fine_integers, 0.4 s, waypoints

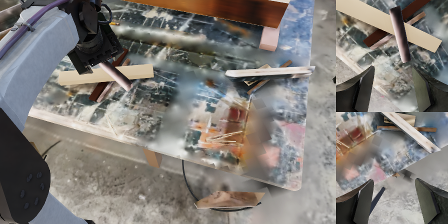R 389 -237 191, 40 57 -72, 74 -67 -12, 68. L 420 330 156, 48 27 -84, 56 -83 5, 61. Camera 45 115 624, 46 7 -89, 6 -100 -4
38927,-23715,19098,-23939,-9922,-8820,6811,42028,32981,15587,-27701,-8743,-8430,6147

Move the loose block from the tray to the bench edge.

47522,-14608,13331,-16536,-15866,-10012,5730,47209,32941,12574,-25455,-12227,-9656,5600
